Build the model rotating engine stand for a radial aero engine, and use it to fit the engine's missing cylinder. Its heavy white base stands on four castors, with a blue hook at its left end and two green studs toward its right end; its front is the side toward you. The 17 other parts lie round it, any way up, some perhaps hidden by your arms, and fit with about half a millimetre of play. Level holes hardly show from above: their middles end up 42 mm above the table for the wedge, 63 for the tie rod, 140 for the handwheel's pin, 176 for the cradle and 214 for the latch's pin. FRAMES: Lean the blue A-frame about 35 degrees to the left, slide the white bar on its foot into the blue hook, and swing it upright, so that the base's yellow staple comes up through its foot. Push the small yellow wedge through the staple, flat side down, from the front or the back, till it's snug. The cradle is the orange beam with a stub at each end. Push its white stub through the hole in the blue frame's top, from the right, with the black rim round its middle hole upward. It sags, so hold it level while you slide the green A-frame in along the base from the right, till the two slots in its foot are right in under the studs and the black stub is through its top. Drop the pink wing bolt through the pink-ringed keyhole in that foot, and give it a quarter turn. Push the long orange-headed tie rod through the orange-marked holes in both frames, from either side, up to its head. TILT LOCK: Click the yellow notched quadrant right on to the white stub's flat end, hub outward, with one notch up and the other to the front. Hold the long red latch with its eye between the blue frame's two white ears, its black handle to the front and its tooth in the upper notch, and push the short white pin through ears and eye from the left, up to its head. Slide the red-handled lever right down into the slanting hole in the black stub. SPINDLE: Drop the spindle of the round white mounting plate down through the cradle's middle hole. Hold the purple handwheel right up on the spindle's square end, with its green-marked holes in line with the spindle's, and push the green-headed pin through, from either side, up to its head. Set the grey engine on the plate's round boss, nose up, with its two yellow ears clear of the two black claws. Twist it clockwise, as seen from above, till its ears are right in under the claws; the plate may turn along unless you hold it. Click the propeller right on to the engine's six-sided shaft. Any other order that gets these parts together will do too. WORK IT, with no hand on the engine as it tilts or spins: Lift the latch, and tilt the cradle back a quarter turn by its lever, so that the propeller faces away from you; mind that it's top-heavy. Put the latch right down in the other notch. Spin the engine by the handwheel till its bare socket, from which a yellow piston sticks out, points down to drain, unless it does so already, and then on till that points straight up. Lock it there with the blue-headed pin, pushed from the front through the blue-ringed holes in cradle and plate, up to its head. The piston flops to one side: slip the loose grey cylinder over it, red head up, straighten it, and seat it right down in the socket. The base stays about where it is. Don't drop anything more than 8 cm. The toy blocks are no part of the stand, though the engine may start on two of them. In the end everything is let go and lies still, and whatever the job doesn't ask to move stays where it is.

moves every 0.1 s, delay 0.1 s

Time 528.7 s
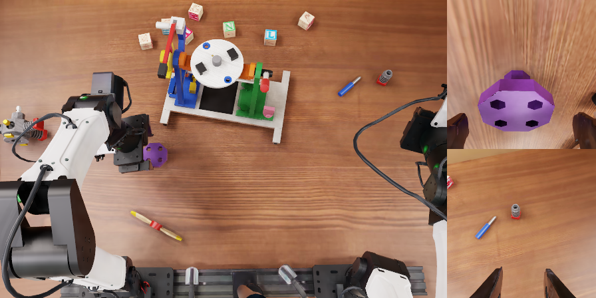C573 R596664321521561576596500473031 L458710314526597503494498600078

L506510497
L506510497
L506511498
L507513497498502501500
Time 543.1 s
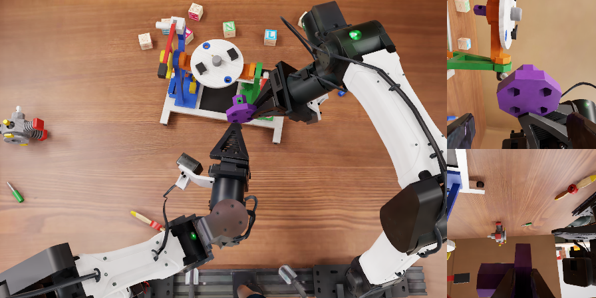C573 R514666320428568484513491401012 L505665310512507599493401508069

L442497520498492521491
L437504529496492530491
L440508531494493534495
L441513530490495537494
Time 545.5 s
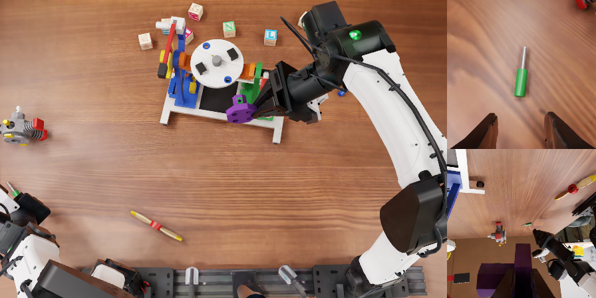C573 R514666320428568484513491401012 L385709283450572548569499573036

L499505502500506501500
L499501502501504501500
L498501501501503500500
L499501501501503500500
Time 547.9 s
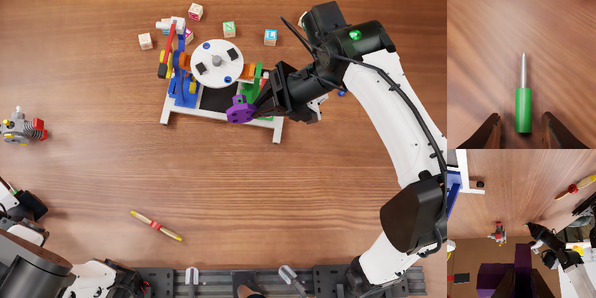C573 R514666320428568484513491401012 L378719288453571553574499568032

L497500504
L498500503
L498500503
L498500503
L498500503
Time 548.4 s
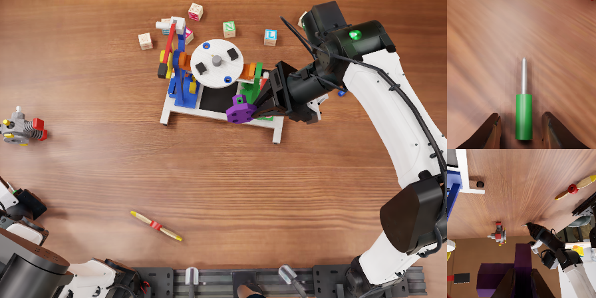C573 R514666320428568484513491401012 L378719289452571552573499568032

L498500502
hold
hold
hold
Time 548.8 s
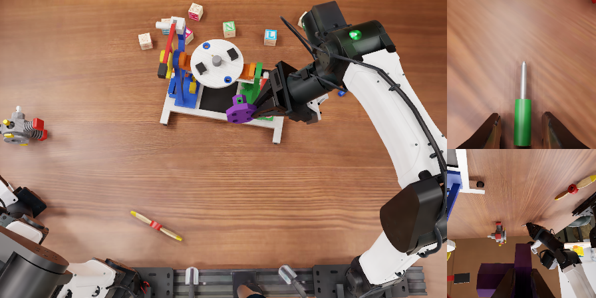C573 R514666320428568484513491401012 L378719289452571552573499569032

hold
hold
L500499500500501500468
L500499500500501500468
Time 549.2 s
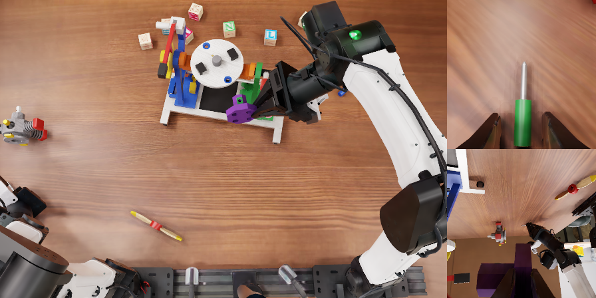C573 R514666320428568484513491401012 L377719289451571551572500569011

L501500500500501500489
L501500500500501500489
L501500500500501500489
L501489500
L502478499
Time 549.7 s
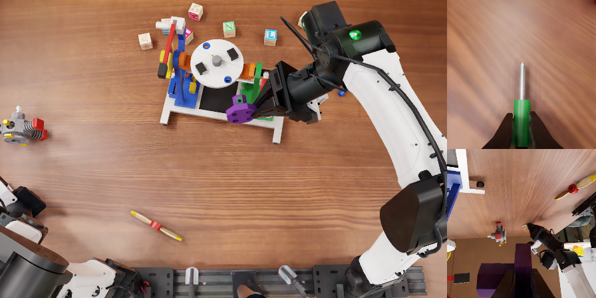C573 R514666320428568484513492401012 L378719289453572550572499569011

L501473500
L494468503502501504490
L493476504502501504490
L495485503502501504490
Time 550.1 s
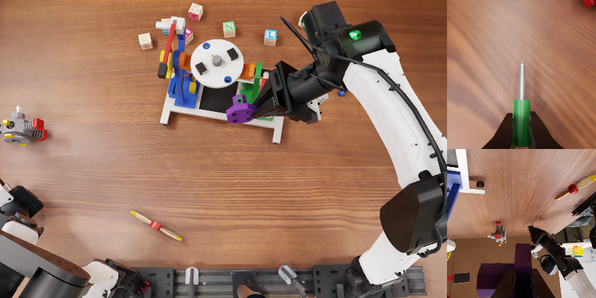C573 R514666320428568484513492401012 L379713288454574550572498569011

L496491502502501503490
L497492502501501503490
L497492502501501503490
L497492502501501503490
L497493502
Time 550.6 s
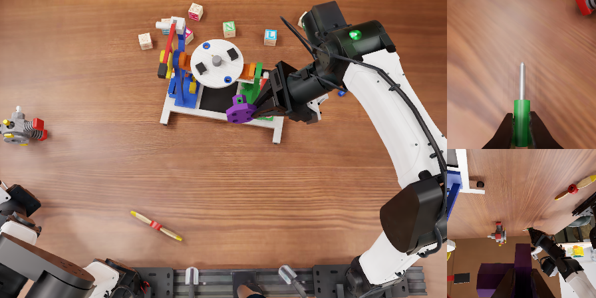C573 R514666320428568484513492401012 L379712289453573550572499569011

L498495502
L499497501
L499498501
hold
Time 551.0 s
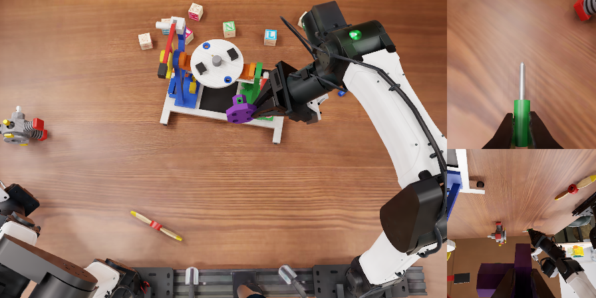C573 R514666320428568484513492401012 L378711289452572550573500569011

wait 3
L503488505
L505475510500501500490
L513457526501505501490
L519448538501506501490
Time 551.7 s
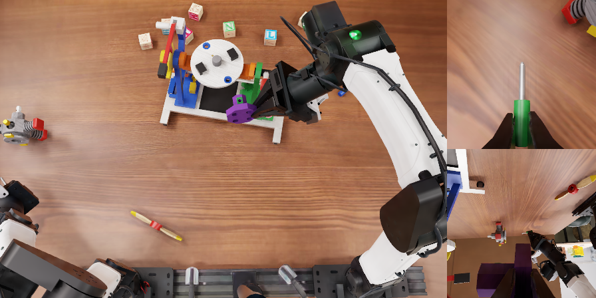C573 R514666320428568484513492401012 L381704293456573552576499565011

L530450549500507501490
L535456554500506501490
L541472557500506500490
L542483557500505500490
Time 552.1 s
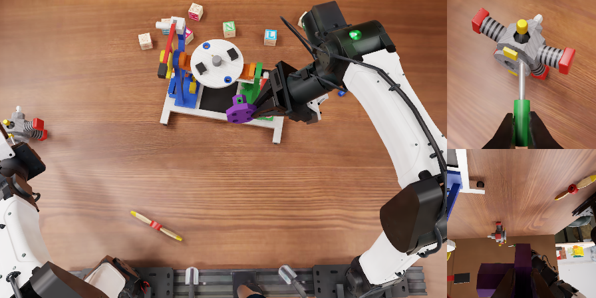C573 R514666320428568484513492401012 L395687313465571561587500550011

L544503557499503499490
L544520556498502499490
L540539552498500499490
L536549547498499500490
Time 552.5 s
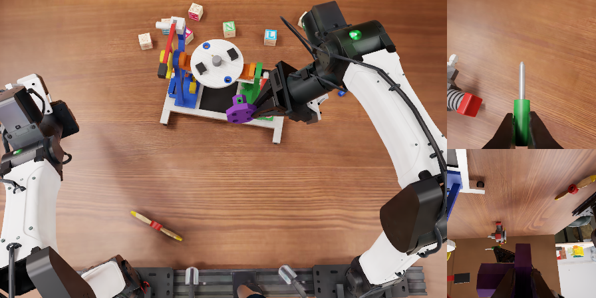C573 R514666320428568484513492401012 L413689336474569567593499537011

L526558532497498500490
L518562519497496500490
L507557504496495499490
L504557492493495499490
